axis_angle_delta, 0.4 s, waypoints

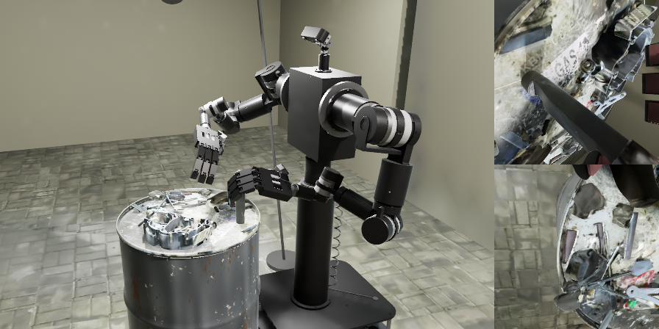R 449 -234 139, -45 44 -78, 85 47 -23, 117, tips -38 84 167, 68 210 227, 67 239 202, 64 257 170. L 386 115 163, 47 -84 28, -88 -40 27, 79, tips -28 -96 160, -8 -178 186, -15 -202 162, -14 -220 132. Camera 947 1677 872, -32 -88 -34, -94 34 0

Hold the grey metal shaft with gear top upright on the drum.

right position: 0.0 0.0 0.0; thumb: 0.0 0.0 0.0; index: 0.0 0.0 0.0; middle: -0.1 0.0 0.0; ring: 0.0 0.0 0.0
left position: 0.2 -2.3 0.0; gripper: 7.9; thumb: 0.0 0.0 0.0; index: 0.0 0.0 0.0; middle: 0.0 0.0 0.0; ring: 0.0 0.0 0.0
